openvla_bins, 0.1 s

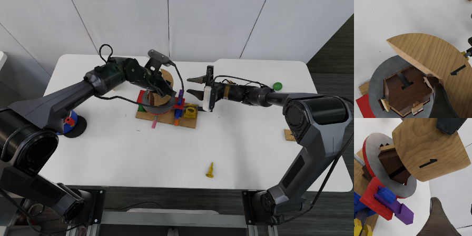R 53 -126 696, -89 -22 39, 2 -89 -46, 37. L -43 -111 656, 41 6 91, 78 49 -38, 36. Camera 765, 2 -44 -90

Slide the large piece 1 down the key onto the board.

128 128 128 128 128 128 96 128 129 128 128 128 128 0
